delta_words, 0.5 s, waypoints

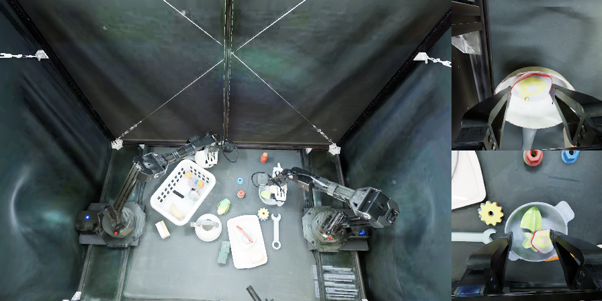R 225 1155 375, -28 96 -2, 2 2 100, 55. L -71 1229 586, -3 99 10, 14 10 -98, 52. Camera 1248, 1 89 45, 100 -1 0

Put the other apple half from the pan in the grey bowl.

R left 1 up 11 near 6 tipnear 1 tipleft 1 open 6 L right 15 up 56 near 16 cw 3 tipright 6 close 6
